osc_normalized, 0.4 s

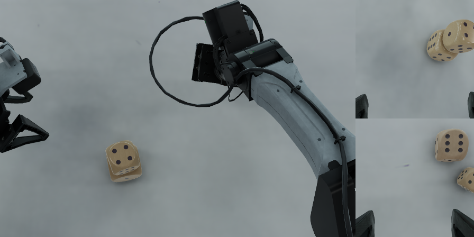R 423 -159 102, 40 1 -92, -11 -99 -6, 71. L 309 178 150, 2 -69 -72, -84 -40 36, 92. Camera 48 7 972, 29 -9 -95, -2 -100 9

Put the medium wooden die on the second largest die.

[0.214, -0.168, -0.080, -0.021, 0.154, -0.050, -0.42, 0.000, 0.000, 0.000, 0.000, 0.000, 0.000, -0.89]
